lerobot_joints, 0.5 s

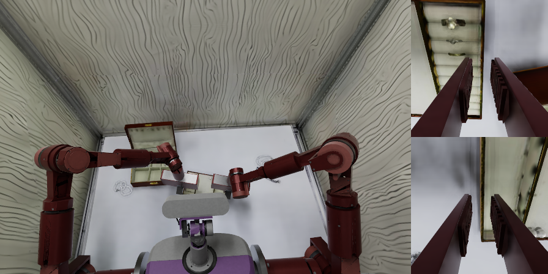R joints 70 94 -41 -112 -64 -40 106, 346 -134 61, 4 4 -100, 24 97 5, 16. L joints 120 -94 -123 -90 47 -39 -47, 376 79 61, 0 -1 -100, 22 98 0, 15. Camera 52 -20 1142, 48 -2 -87, -6 -100 -1
{"right_j1.pos": 70.4, "right_j2.pos": 94.2, "right_j3.pos": -40.6, "right_j4.pos": -111.8, "right_j5.pos": -63.8, "right_j6.pos": -40.3, "right_j7.pos": 105.5, "right_grip.pos": 18, "left_j1.pos": 120.2, "left_j2.pos": -94.2, "left_j3.pos": -123.1, "left_j4.pos": -90.2, "left_j5.pos": 47.5, "left_j6.pos": -39.0, "left_j7.pos": -46.7, "left_grip.pos": 17}

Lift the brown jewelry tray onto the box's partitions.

{"right_j1.pos": 68.4, "right_j2.pos": 95.3, "right_j3.pos": -41.9, "right_j4.pos": -110.3, "right_j5.pos": -65.2, "right_j6.pos": -39.3, "right_j7.pos": 105.2, "right_grip.pos": 17, "left_j1.pos": 121.8, "left_j2.pos": -95.0, "left_j3.pos": -122.1, "left_j4.pos": -89.7, "left_j5.pos": 47.8, "left_j6.pos": -37.5, "left_j7.pos": -47.0, "left_grip.pos": 18}
